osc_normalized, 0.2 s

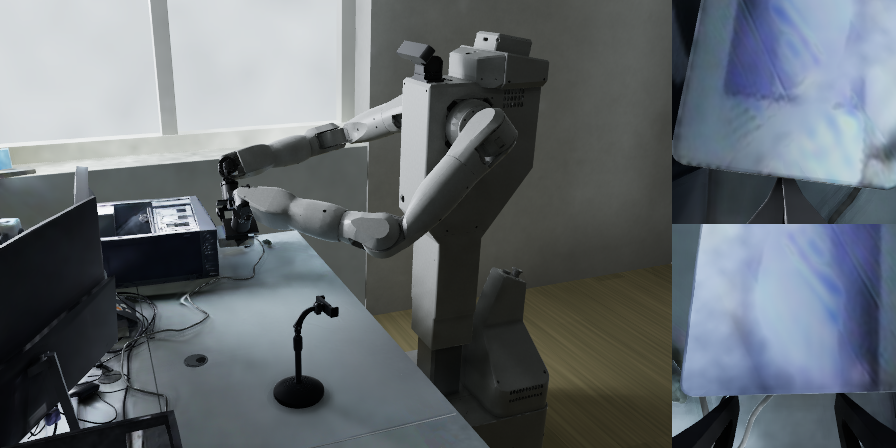R 644 -321 78, 3 52 -85, 100 -5 0, 60. L 665 -158 81, 2 -54 -84, -100 -1 -2, 0. Base. Head 0 50. Camera 1030 1816 869, -31 -89 -34, -94 33 0

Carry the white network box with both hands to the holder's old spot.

[-0.014, 0.185, -0.012, 0.003, 0.007, 0.006, -0.34, -0.018, 0.188, -0.007, -0.008, 0.011, 0.009, 1.00, 0.000, 0.000, 0.000, 0.000, 0.000]
